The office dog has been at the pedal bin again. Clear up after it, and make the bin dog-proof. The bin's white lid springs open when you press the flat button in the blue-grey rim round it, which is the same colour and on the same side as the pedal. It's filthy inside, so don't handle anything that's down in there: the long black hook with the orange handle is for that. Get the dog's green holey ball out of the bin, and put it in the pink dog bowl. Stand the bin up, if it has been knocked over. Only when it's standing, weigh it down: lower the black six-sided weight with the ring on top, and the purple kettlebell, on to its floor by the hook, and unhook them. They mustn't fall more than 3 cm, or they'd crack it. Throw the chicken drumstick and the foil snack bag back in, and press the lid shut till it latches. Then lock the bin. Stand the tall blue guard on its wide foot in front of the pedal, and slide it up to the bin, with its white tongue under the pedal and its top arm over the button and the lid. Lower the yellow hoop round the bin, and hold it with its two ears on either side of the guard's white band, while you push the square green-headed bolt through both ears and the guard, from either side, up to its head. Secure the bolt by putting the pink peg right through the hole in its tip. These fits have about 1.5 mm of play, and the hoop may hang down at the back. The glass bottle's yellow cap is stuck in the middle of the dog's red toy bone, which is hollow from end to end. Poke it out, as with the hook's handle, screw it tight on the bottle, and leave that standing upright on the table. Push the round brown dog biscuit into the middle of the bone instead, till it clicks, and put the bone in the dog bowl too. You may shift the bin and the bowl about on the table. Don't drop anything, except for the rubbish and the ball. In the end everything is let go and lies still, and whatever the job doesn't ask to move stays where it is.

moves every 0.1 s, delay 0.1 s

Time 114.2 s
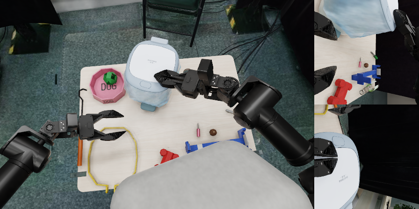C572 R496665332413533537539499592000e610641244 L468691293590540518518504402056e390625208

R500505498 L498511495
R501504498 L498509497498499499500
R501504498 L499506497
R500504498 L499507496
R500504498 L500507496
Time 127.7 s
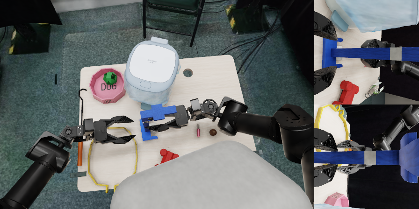C572 R486699294403514482482500598026e594635267 L476709292591538518519501402056e401639211

R499502499500499500531
R500502498500499500531
R501501498500499500528
R501501498499500500514
R501501498
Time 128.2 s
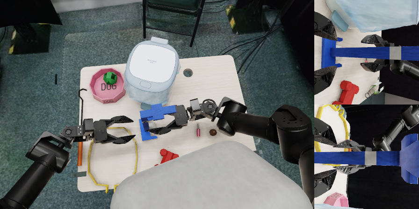C572 R486699295403514482482499598054e593636267 L476709292591538518519501402056e401639211

R501501498
R501501499
R501501499
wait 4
R513499501 L510505502
R525497503 L519509504
R532496506 L525510503
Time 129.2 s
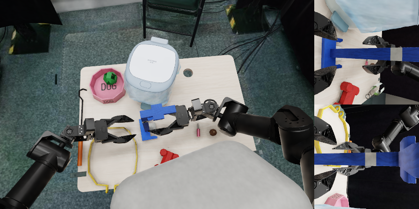C572 R489699294403514482481501598056e595635267 L477710293591538518519501402056e402640211

R530495505 L523509503
R529494505 L518507502
R529495506 L515506501
R517496504 L513506501
R506499503e503502495 L513505501
